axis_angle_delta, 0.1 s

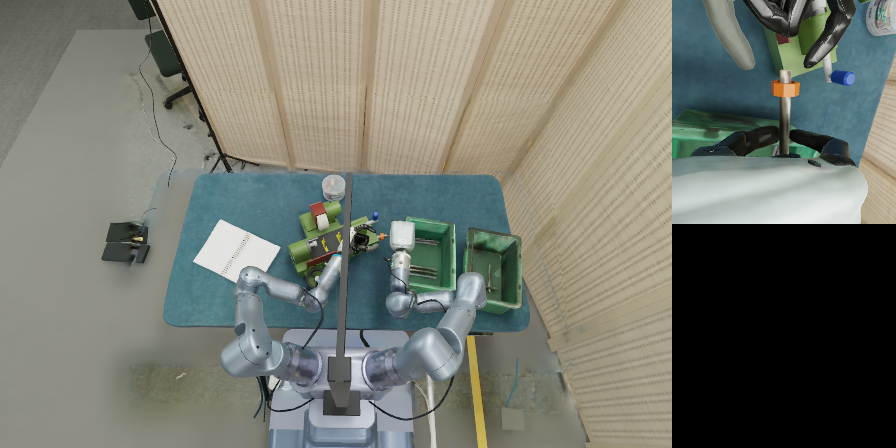R 450 -174 232, 34 5 -94, 93 15 34, 9, tips 1 107 99, -20 120 129, -26 79 87, -42 75 79, -59 69 78. L 435 -102 236, 15 -99 1, 99 15 0, 44, tips 4 87 123, 21 126 146, 30 69 105, 44 68 91, 58 62 77. Camera -152 -7 1407, 48 3 -88, 3 -100 -2

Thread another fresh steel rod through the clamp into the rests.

right position: 0.1 0.5 -0.1; rotation: 0.08 0.04 1.00 0.5; gripper: 0.0; thumb: 0.0 0.0 0.0; index: 0.0 0.0 0.0
left position: -0.3 3.2 -0.1; rotation: 0.94 -0.01 -0.35 1.4; gripper: 5.2; thumb: 0.0 0.1 -0.1; index: 0.0 -0.1 0.0; middle: 0.0 0.0 0.0; little: 0.0 0.0 0.0
